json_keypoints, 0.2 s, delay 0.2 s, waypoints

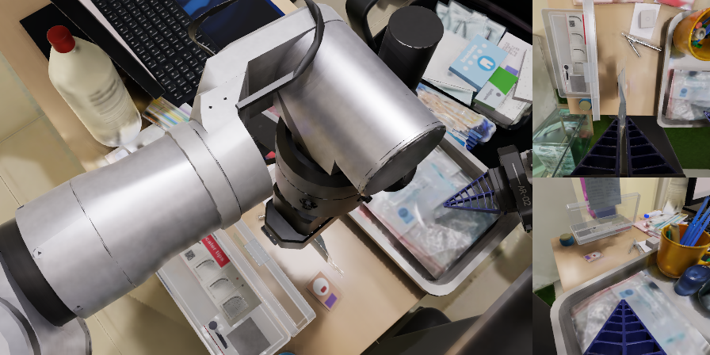R 153 -153 94, 50 77 -41, 84 -54 0, 0. L 243 59 221, 0 1 -100, -1 -100 -1, 9. Camera 162 203 776, 28 -24 -93, -66 -75 0
{"right": {"points": [93.5, -245.2, 143.0, 145.0, -147.8, 94.3, 161.7, -158.7, 94.3]}, "left": {"points": [242.8, 57.2, 341.1, 243.2, 44.5, 220.9, 243.5, 73.1, 221.3]}}

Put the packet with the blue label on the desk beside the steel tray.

{"right": {"points": [94.5, -245.6, 143.2, 144.9, -147.7, 94.5, 161.8, -158.4, 94.5]}, "left": {"points": [228.5, 31.0, 316.8, 227.7, 24.7, 196.5, 228.2, 45.9, 197.3]}}
